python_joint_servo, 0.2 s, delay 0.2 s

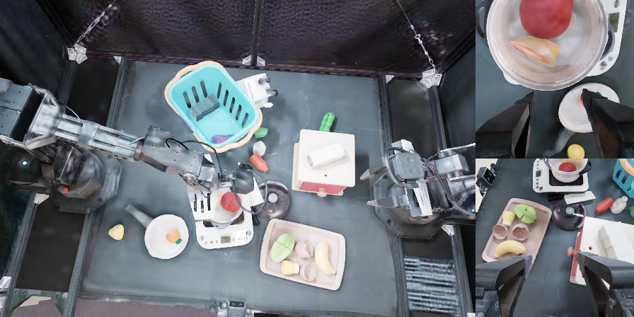R joints 10 -59 47 0 61 2, -37 -263 242, -11 64 -76, 99 16 0, 48. L joints -7 4 14 -5 68 -15, -61 106 126, -7 -4 -100, -98 -16 8, 45. Camera -234 21 923, 34 1 -94, 7 -100 2
right.servo_j([0.167, -1.025, 0.815, -0.008, 1.057, 0.027])
right.gripper.move(0.048)
left.servo_j([-0.119, 0.067, 0.251, -0.081, 1.195, -0.269])
left.gripper.move(0.045)

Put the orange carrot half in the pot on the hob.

right.gripper.move(0.049)
left.servo_j([-0.218, -0.004, 0.327, -0.068, 1.192, -0.034])
left.gripper.move(0.046)
